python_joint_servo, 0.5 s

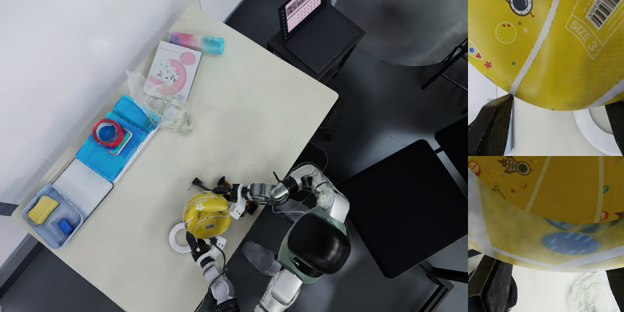R joints -39 -28 54 -21 -43 44 32, 328 15 108, 74 47 -48, 53 4 85, 58. L joints -6 79 -27 -23 8 13 -5, 309 187 109, 82 -30 -49, -52 -5 -85, 61. Camera 194 104 1284, 14 -20 -97, -82 -58 0
right.servo_j([-0.677, -0.492, 0.947, -0.361, -0.748, 0.773, 0.551])
right.gripper.move(0.058)
left.servo_j([-0.111, 1.381, -0.472, -0.398, 0.143, 0.229, -0.093])
left.gripper.move(0.061)

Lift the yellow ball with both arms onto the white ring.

right.servo_j([-0.690, -0.484, 0.945, -0.371, -0.747, 0.758, 0.553])
right.gripper.move(0.059)
left.servo_j([-0.117, 1.378, -0.463, -0.414, 0.136, 0.203, -0.089])
